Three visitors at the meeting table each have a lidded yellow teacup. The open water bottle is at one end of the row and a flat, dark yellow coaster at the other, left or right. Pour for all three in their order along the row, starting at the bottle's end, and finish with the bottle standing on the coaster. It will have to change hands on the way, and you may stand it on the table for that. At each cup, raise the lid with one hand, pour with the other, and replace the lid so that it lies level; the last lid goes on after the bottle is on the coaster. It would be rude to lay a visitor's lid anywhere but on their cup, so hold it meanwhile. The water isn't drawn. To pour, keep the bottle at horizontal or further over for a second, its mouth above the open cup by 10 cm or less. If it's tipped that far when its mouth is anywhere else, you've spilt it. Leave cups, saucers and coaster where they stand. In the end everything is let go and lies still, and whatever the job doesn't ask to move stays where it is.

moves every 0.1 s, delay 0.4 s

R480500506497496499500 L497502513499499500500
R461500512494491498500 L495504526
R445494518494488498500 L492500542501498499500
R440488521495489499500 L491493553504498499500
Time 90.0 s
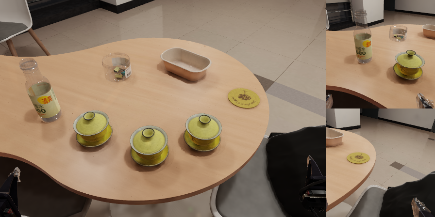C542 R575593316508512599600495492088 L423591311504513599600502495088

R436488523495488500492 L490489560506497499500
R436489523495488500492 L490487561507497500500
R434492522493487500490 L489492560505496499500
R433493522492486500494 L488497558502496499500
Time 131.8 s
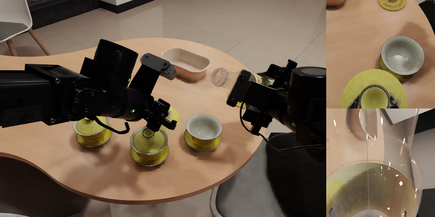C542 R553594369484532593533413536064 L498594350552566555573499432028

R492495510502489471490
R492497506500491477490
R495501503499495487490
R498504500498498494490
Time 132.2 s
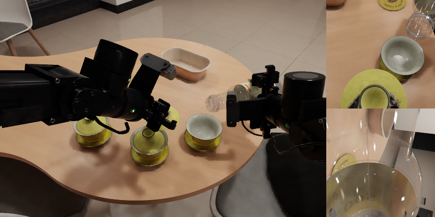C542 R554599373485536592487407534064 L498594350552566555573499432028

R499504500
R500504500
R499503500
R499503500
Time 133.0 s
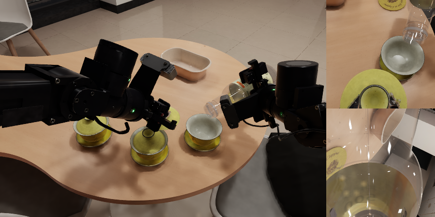C542 R552597375485538591461413531064 L498594350552566555573499432028

hold
hold
R503504497500503508490
R506508494499506516490
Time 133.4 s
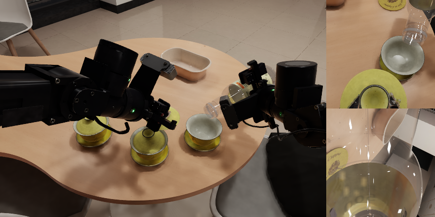C542 R551597375485539591461413531064 L498594350552566555573499432028

R507506491498510527490
R505501489498512533490
R501491489498512537490
R498482489499512538490
R498478495499512538490
R499479500498512538490
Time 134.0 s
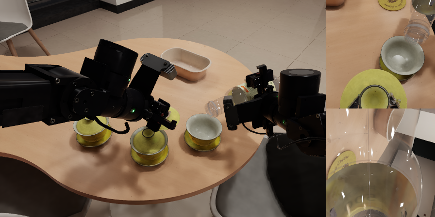C542 R554601373486539591483408536064 L498594350552566555573499432028

R503485514498512538490
R506490526498512538490
R510496535499512538490
R510497538500512538490
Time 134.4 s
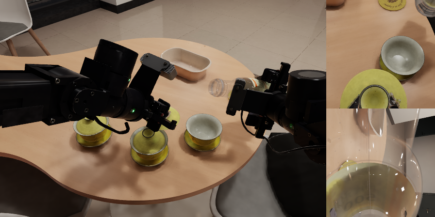C542 R554596370485534593529412537064 L498594350552566555573499432028

R510496542501512538490
R510497543501512538490
R511504543501512538490
R512511543501513538490
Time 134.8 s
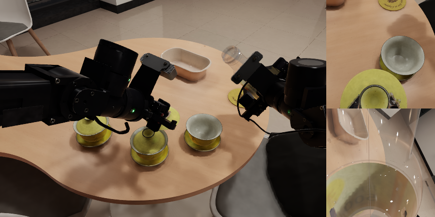C542 R557593380487529595570435530064 L498594350552566555573499432028

R510523535501511532490
R508532527501509525490
R505531515501505515490
R503524506502503508490
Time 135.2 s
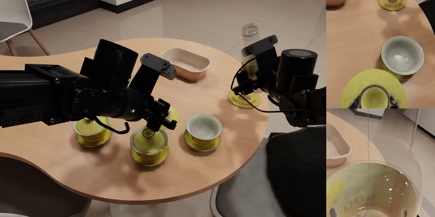C542 R561595397491523597595472516064 L498594350552566555573499432028

R501513503503501503490
R501509502503500501490
R500506501
R500505500
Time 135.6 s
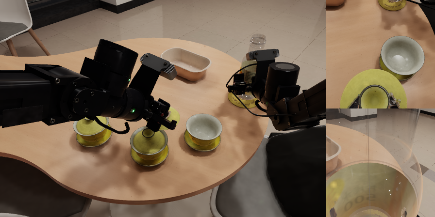C542 R563609405494523597600498506064 L498594350552566555573499432028

R501505500
R501504499
R501503499
R501502498
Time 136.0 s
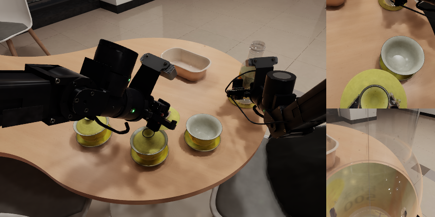C542 R563613406495520598600499506064 L498594350552566555573499432028

R501502498499501500525
R501503498499500500525
R501503498499500500521
R500502498
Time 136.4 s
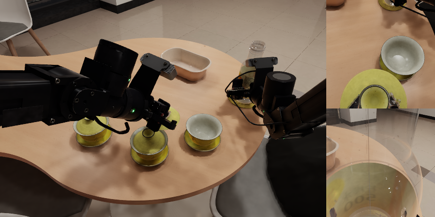C542 R563613406495519598600499506064 L498594350552566555573499432028

R501502498
R500502499
hold
R501495488 L514502505
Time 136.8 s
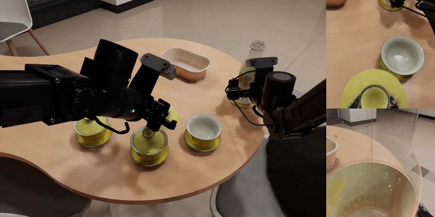C542 R563613406495519598600499505087 L498594350552566555573499432028

R502489476 L527504509
R504478462 L544510513
R506470454 L552515516
R511468451 L547520515
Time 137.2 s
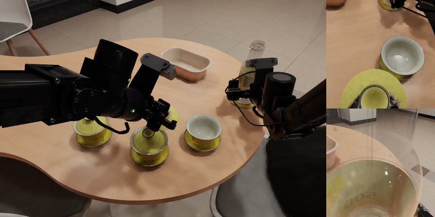C542 R564614405495520598600499505087 L499593351552565555573500432028

R515469451 L538524512
R513476461 L522526509
R510482470 L512526506
R504494484 L504521504
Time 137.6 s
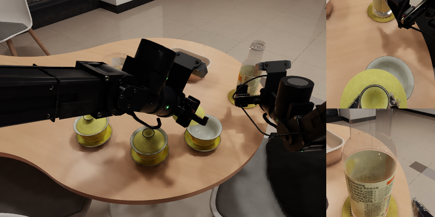C542 R566606390495521598600499505087 L516596355553565555572500430028

R501500494 L502518503
R499504499 L501512501
R498504499 L500507501
R499503500 L500503501
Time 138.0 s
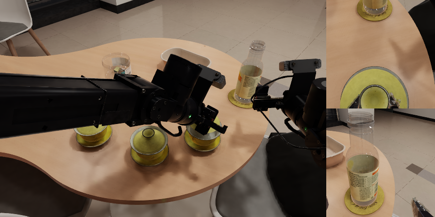C542 R571596376496519598600500504087 L524606358552566554572500431028

R499502500 L500503501
R499502500 L500503500
L500503500
L500503500
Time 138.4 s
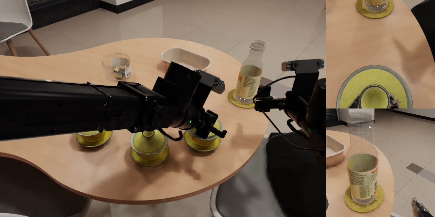C542 R571596375496519598600500504087 L524608358552565555572500431028

L500502500
hold
hold
hold
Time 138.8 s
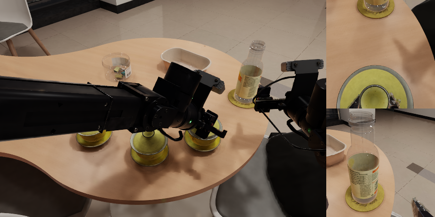C542 R571596375495519598600500505087 L524609358552565555573500431028

hold
L499502499
L499503497
L500504498
L501502500
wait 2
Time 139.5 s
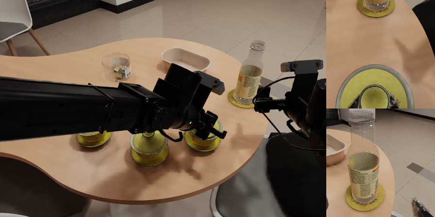C542 R571597375495520598600500505087 L524610358552566555573500432028

hold
hold
L500501499500500500524
L500501500500500500524
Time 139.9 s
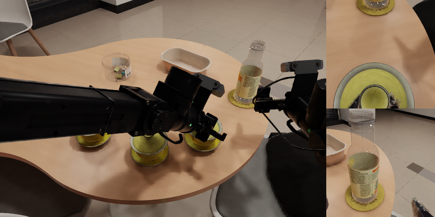C542 R571597375495520598600500505087 L524611358552566555573500432028

L500501500500500501518
hold
hold
hold
hold
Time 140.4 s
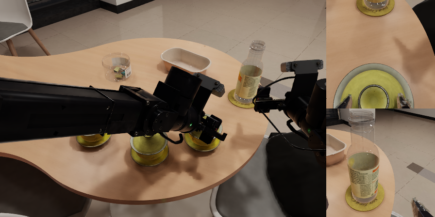C542 R571597375495520598600500505087 L524610358552565555573500432049

hold
hold
hold
hold
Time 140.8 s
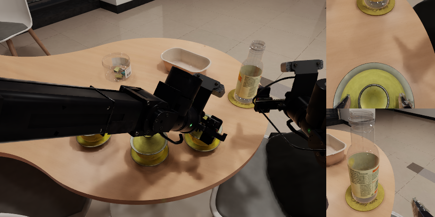C542 R571597375495520598600500505087 L524611358551566555573500432051

L497492496
L493484492
L486470485
L482460481
L476457475
L472459470
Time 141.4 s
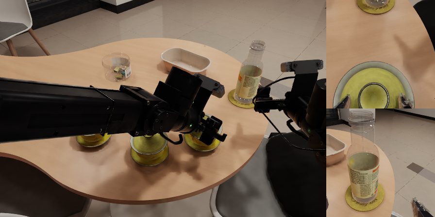C542 R571597375495520598600500505087 L523610357551566555573500432051

L475467472
L480476477
L488490487
L494498495
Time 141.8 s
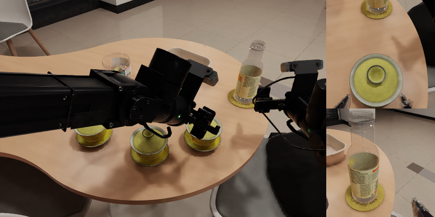C542 R571597375495520598600500505087 L516596350551566555573501432051

L498500499
L498500499
hold
hold
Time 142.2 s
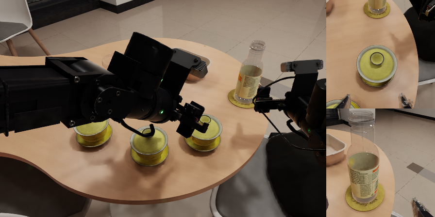C542 R571597375495520598600499505087 L510588343551565555573501431051

hold
hold
hold
hold
hold
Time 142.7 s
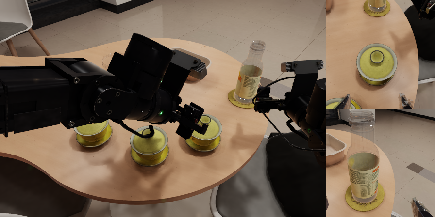C542 R571597375495520598600499505087 L510588343551566555573501431051

hold
hold
hold
hold
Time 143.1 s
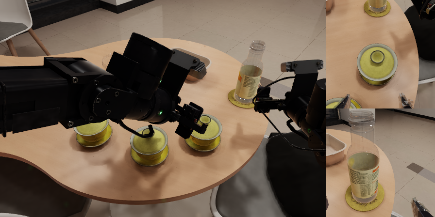C542 R571597375495520598600499505087 L510588343551566555573501432051

hold
hold
hold
hold
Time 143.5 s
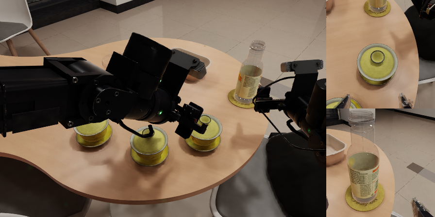C542 R571597375495520598600499505087 L510588343551566555573501432051

hold
hold
